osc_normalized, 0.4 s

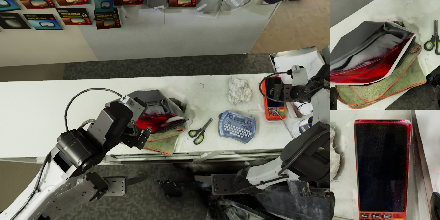R 363 -490 112, 44 1 -90, 2 -100 0, 97. L 207 102 282, 49 -34 -80, -57 -82 -1, 98. Camera 45 4 890, 31 1 -95, -2 -100 -1

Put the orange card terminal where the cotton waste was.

[0.048, -0.008, -0.289, 0.000, 0.002, -0.031, -1.00, 0.000, 0.000, 0.000, 0.000, 0.000, 0.000, -1.00]
